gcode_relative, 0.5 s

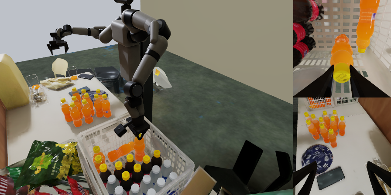R 421 -353 353, 22 80 -56, 96 -27 0, 89. L 297 530 177, 0 0 -100, 1 -100 0, 27. Base. Camera 578 999 772, -47 -68 -56, -82 57 0

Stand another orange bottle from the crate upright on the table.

T2 G91 G1 X-3.6 Y-4.5 Z19.3 A-0.8 B1.0 C-0.3 S0.0
